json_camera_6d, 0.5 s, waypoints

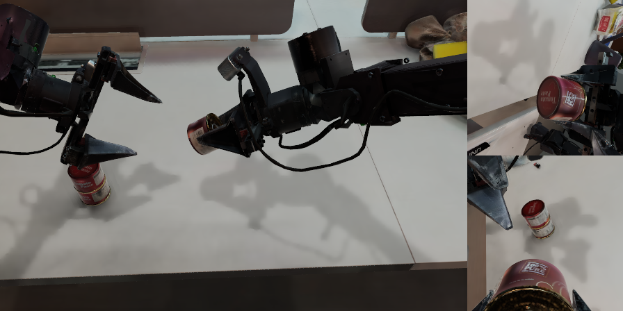R -33 -34 539, -91 23 36, 22 -46 86, 52. L -135 -42 521, 82 27 51, 48 -80 -35, 86. Camera 533, 0 -68 -73
{"right": {"position": [-0.033, -0.034, 0.539], "rotation": [-0.361, -0.859, -0.363, 0.222, -0.457, 0.861], "gripper": 0.052}, "left": {"position": [-0.135, -0.042, 0.521], "rotation": [-0.316, -0.531, 0.786, 0.479, -0.805, -0.351], "gripper": 0.086}}

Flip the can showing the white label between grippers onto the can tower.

{"right": {"position": [-0.042, -0.049, 0.520], "rotation": [-0.150, -0.887, -0.436, 0.126, -0.455, 0.882], "gripper": 0.038}, "left": {"position": [-0.113, -0.046, 0.516], "rotation": [-0.245, -0.487, 0.838, 0.262, -0.866, -0.426], "gripper": 0.088}}
